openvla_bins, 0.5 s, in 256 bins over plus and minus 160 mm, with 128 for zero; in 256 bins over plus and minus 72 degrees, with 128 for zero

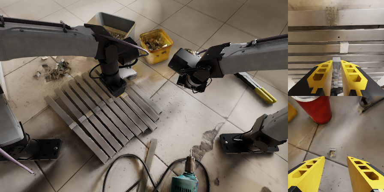R 200 -58 604, 17 2 98, 93 32 -17, 50. L -118 -18 570, -4 52 86, 67 65 -36, 16. Camera 547, 1 -49 -87

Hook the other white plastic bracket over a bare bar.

128 126 149 128 128 128 137 129 131 133 128 128 128 0
